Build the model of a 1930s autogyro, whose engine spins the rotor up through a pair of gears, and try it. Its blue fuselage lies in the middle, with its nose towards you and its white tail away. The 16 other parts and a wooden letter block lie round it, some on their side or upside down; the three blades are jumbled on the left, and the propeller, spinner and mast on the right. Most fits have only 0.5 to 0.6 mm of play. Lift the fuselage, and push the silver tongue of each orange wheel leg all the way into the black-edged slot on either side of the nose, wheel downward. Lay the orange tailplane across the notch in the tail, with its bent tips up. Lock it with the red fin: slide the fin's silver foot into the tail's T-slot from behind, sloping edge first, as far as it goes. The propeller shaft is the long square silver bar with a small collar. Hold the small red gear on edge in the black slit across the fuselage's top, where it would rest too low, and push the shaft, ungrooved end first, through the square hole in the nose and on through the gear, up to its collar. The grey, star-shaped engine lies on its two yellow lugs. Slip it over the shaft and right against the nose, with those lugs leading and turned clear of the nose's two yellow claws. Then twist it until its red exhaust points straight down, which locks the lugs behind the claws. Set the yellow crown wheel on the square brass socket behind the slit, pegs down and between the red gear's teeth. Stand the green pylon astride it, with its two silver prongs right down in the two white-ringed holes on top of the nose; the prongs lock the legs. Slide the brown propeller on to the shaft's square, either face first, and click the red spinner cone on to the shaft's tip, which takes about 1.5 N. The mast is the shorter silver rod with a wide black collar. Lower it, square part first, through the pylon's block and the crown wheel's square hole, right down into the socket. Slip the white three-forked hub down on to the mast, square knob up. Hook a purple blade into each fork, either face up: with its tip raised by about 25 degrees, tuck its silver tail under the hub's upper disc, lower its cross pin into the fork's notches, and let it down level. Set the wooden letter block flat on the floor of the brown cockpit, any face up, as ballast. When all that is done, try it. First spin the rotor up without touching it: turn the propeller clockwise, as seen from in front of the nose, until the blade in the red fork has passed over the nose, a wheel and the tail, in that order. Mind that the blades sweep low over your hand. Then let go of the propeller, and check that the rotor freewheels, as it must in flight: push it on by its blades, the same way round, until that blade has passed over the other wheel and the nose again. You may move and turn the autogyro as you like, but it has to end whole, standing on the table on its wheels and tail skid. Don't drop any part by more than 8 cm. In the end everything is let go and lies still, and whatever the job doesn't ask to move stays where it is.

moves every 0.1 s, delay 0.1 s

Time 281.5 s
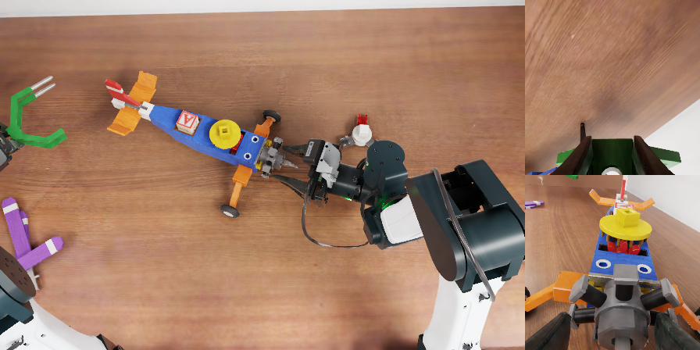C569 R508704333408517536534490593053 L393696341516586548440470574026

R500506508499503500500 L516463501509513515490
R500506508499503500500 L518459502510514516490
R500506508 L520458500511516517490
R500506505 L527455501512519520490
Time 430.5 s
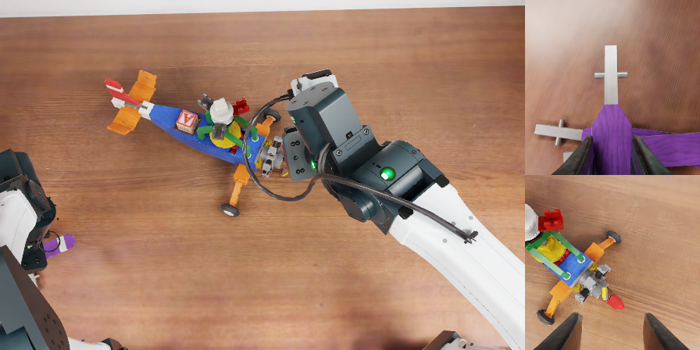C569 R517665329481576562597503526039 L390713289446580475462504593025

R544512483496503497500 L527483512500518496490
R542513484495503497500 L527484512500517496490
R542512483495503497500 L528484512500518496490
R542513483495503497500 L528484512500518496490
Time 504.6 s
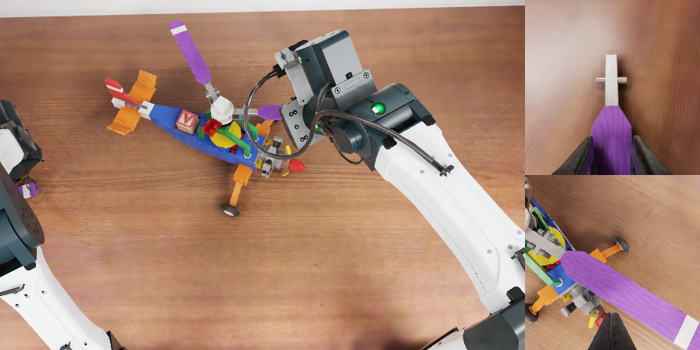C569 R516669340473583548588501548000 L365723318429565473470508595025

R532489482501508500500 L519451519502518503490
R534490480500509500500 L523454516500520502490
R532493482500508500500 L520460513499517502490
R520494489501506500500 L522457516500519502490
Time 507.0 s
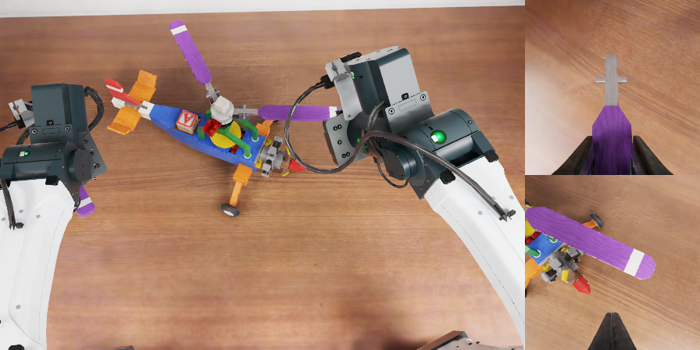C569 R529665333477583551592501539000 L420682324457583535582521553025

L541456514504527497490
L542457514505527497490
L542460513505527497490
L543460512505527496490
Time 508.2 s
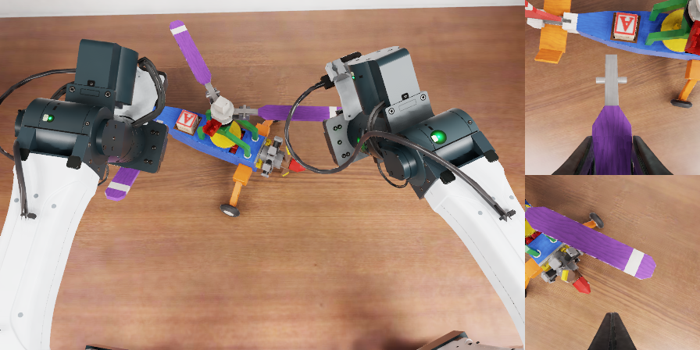C569 R529665333477583551592501539000 L458668326503593537597507476025

L532477508504519496490
L528482508504516496490
L525484508505515496490
L524486508505513497490
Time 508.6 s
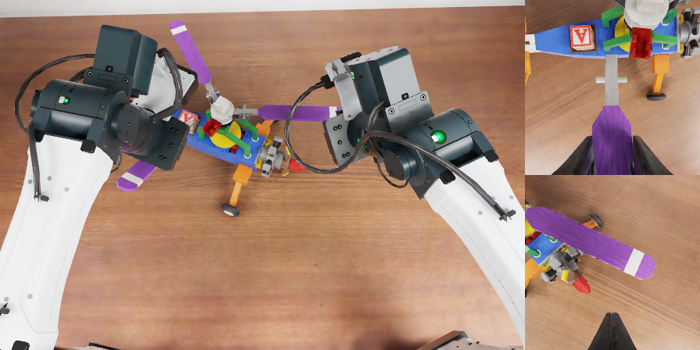C569 R529665333477583551592501539000 L467667327514594532590501457025

L518488508505510497490
L513488508506507498490
L510490509507504498490
L509492509507503499490
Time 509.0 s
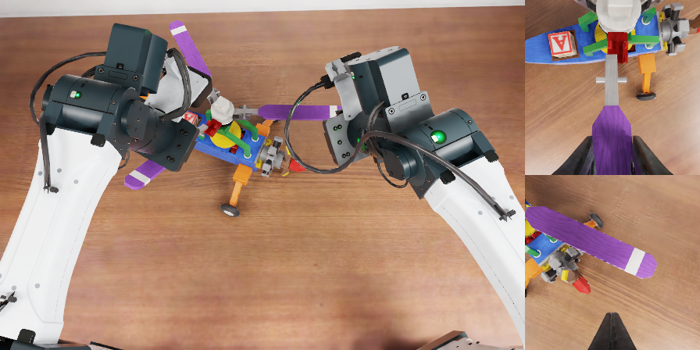C569 R529665333477583551592501539000 L470668327518593531587500451025

L508497506505503499490
L507498505505503499490
L507495505505503499490
L507493504504502499490
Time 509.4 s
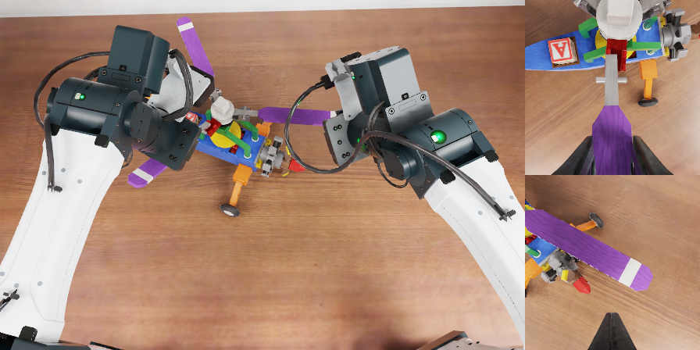C569 R529665333477583551592501539000 L470670328518593532587500451025

L507493504504502499490
L507493504504502499490
L507493504504502499490
L507493504504502499490
L507493504504502499490
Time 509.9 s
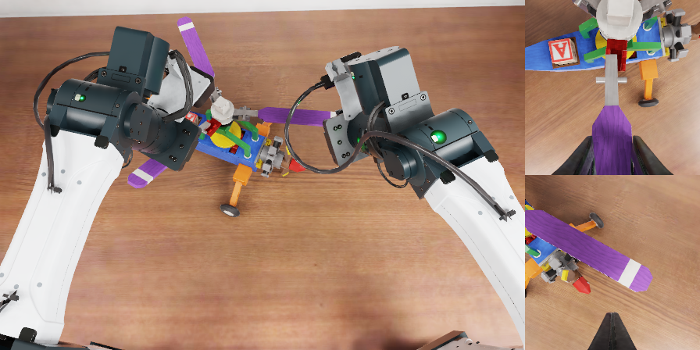C569 R529665333477583551592501539000 L470670328518593532587500451025

L507493503503502499490
L506493502503502499490
L502495500
L497495501
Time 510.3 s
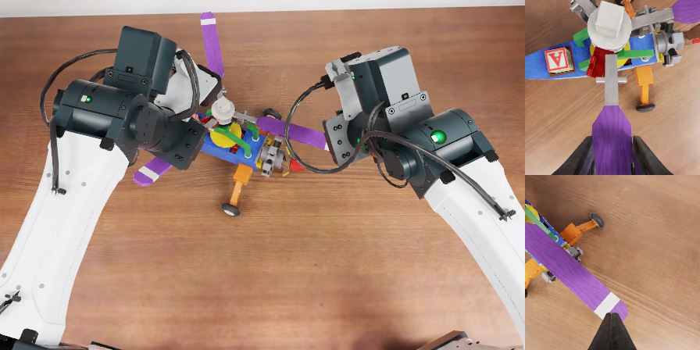C569 R529665333477583551592501539000 L473669329520592534586500449025

L496496501
L496496501
L496496501
L497496500
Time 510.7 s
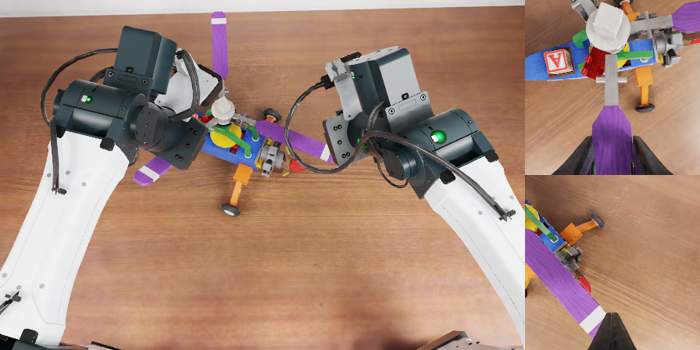C569 R529665333477583551592501539000 L473669329520592534586501448025

L498496500
L498496500
L498496500
L498496500
L499497500
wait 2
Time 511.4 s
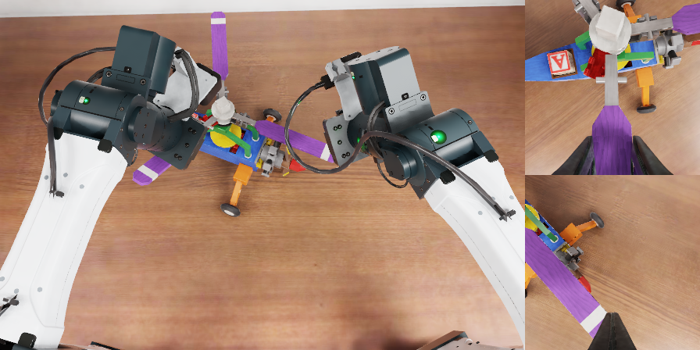C569 R529665333477583551592501539000 L473668329519592535586501449025

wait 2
L499495501499502500490
L497490502500504500490
L497488506500506499490
L497492506499508499490
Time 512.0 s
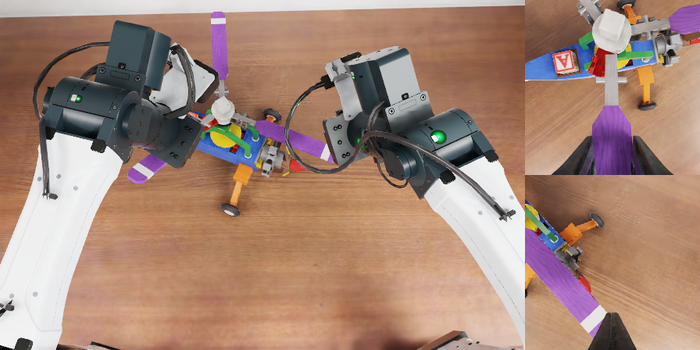C569 R529665333477583551592501539000 L471663329519591536585503447025

L499495507498509499490
L500497508497511499490
L499498509497512499490
L498498509497514498490
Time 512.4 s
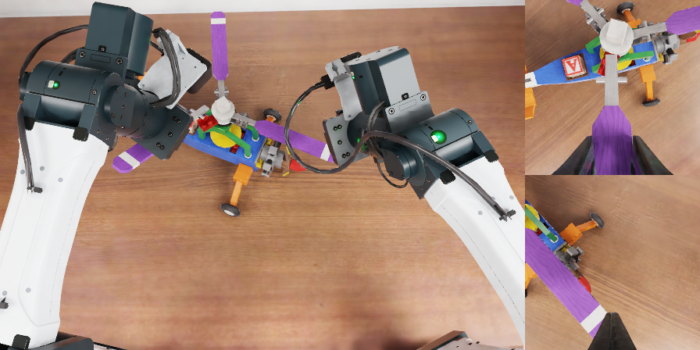C569 R529665333477583551592501539000 L469659330521591535581504441025

L497503510497517498490
L496507511497519498490
L497517511497519498490
L499522510497518498490
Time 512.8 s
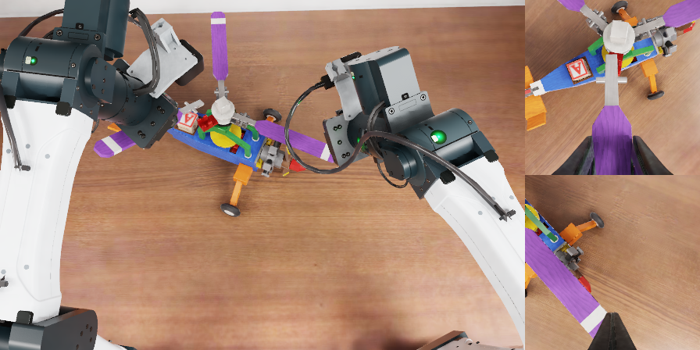C569 R529665333477583551592501539000 L466657332526592530571503430025

L501524508497515498490
L503524506497511497490
L505525505496507497490
L505526503495504497490
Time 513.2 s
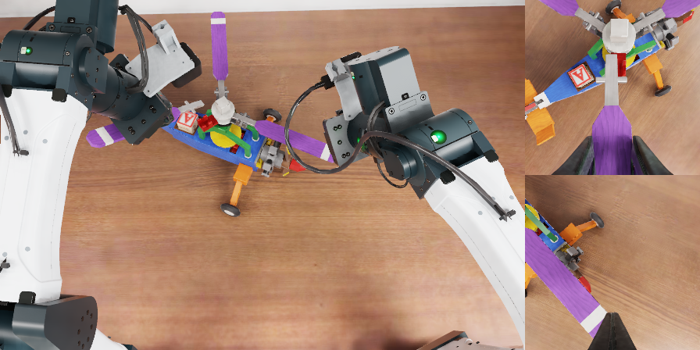C569 R529665333477583551592501539000 L465659334529591529563505423025

L505526502495503498490
L505526501495502498490
L505525500495502498490
L505521499495501497490
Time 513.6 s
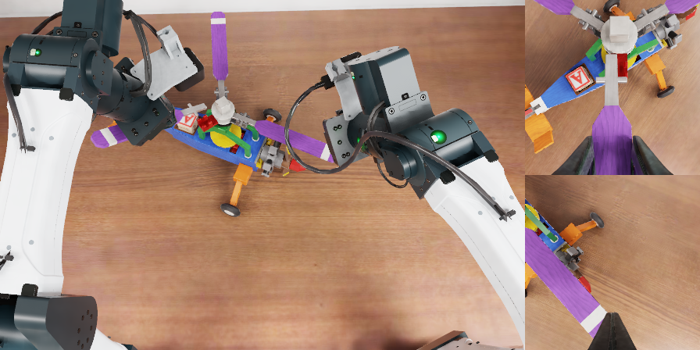C569 R529665333477583551592501539000 L466663335529591528562504421025

L504516498495501497490
L505513498496501497490
L504512498496501498490
L504513498496501498490
L504512498496501498490
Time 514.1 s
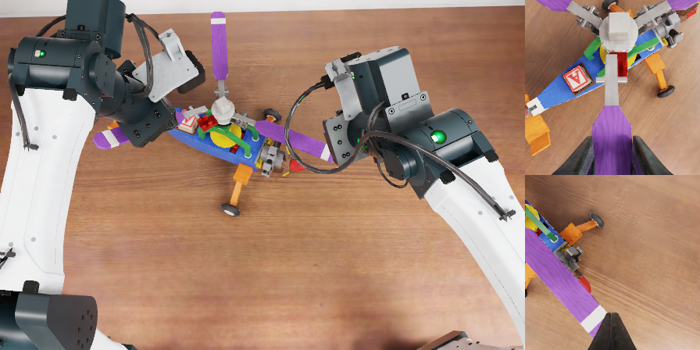C569 R529665333477583551592501539000 L466665335530592527562503421025

L504510499497501498490
L503507500498501498490
L502506501
L501504501
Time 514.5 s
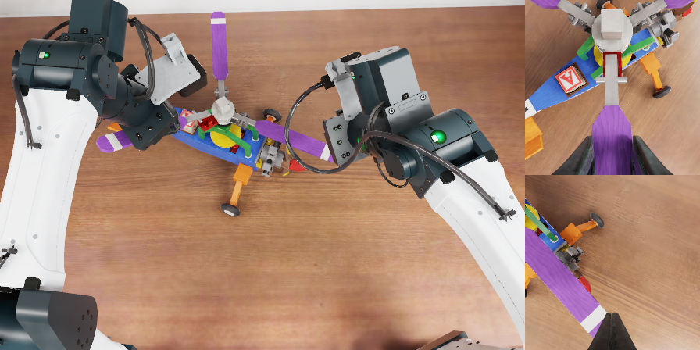C569 R529665333477583551592501539000 L467667334532591525561501421025

L500504501
L499503501
L499502501
hold
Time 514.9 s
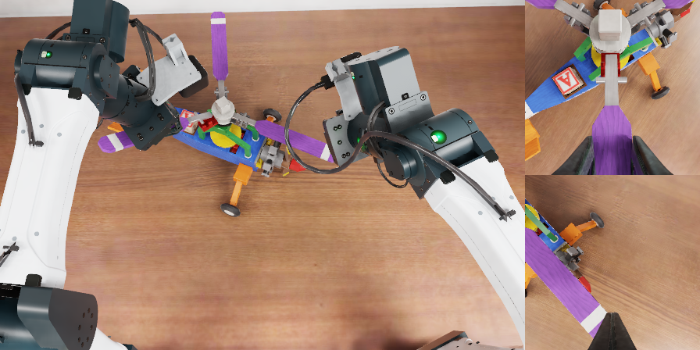C569 R529665333477583551592501539000 L467668334532592524561500420025

hold
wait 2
L499502500
L499505500502501501490
L499505499
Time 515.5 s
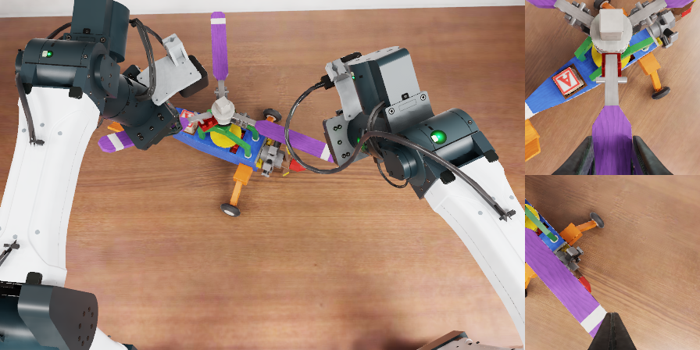C569 R529665333477583551592501539000 L467669335532592524561500420025

L499501497
L499495498
L499494498
L499494498
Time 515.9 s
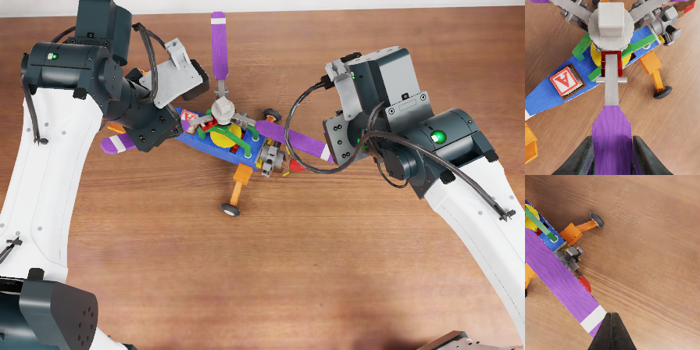C569 R529665333477583551592501539000 L467671335532592524560500420025

L499494498
L499496498
L499499499
hold
L499502499
hold
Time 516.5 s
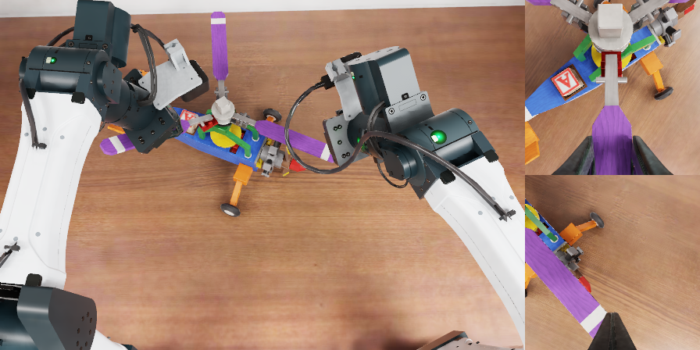C569 R529665333477583551592501539000 L467670335532591525560501420025

hold
L500501500
L500503500
L500502500
